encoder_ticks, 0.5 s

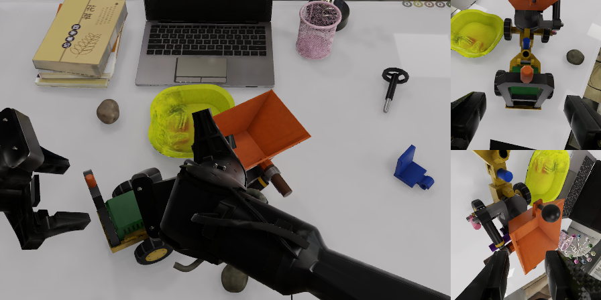R joints 56 96 -86 -42 66 -32, 320 -42 221, 66 -11 -75, 74 27 62, 33. L joints 3 85 -62 -46 66 83, 303 168 193, 30 -64 -71, -90 -43 1, 75. Camera 6 -37 726, 56 -1 -83, -1 -100 0
2683,3135,1072,1574,2797,1684,33,2081,3018,1345,1522,2798,2992,75

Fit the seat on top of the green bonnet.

2572,3151,1084,1533,2782,1498,33,2081,3018,1345,1522,2798,2992,75
